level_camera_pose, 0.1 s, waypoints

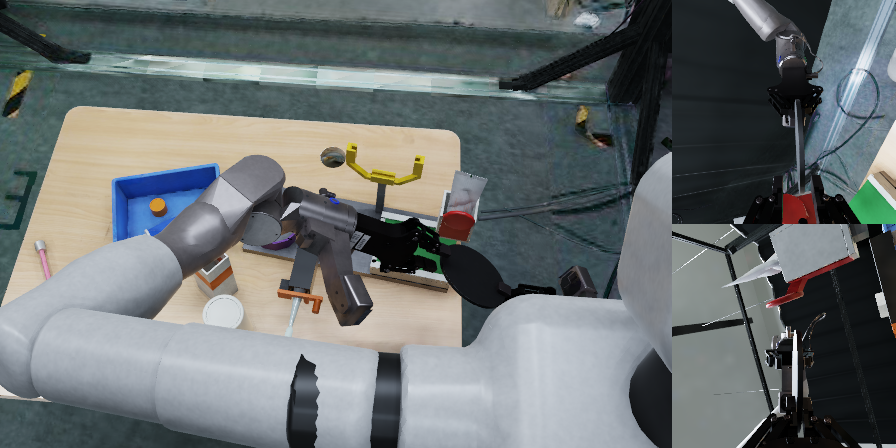R 233 912 405, -86 -37 36, -48 84 -26, 5. L 136 860 434, 88 47 -7, -47 84 -25, 26. Camera 1115, 0 87 49, 100 0 0
R558728351414463536452584474005 L534715358588547493453584475026

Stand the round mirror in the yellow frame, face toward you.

R558728352414463536453585474000 L537717357588547492453584474026
